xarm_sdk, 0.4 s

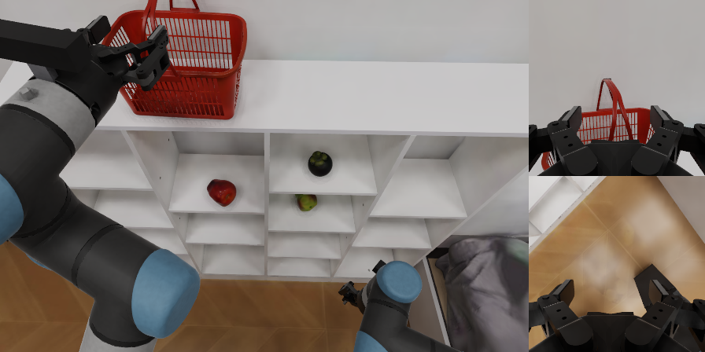R 331 -248 54, -2 1 -100, -67 -74 0, 85. L 556 178 698, 97 -23 -7, -23 -97 0, 76. Camera 155 -7 971, 54 1 -84, 2 -100 0
right.set_servo_cartesian([330.8, -248.1, 53.7, 180.0, 1.3, -41.9])
right.set_gripper_position(850)
left.set_servo_cartesian([555.8, 178.5, 698.0, 178.6, -86.1, -12.1])
left.set_gripper_position(764)

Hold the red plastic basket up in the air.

right.set_servo_cartesian([330.7, -248.0, 53.6, 180.0, 1.3, -41.9])
left.set_servo_cartesian([580.6, 169.3, 701.1, 177.6, -84.3, -4.5])
left.set_gripper_position(666)
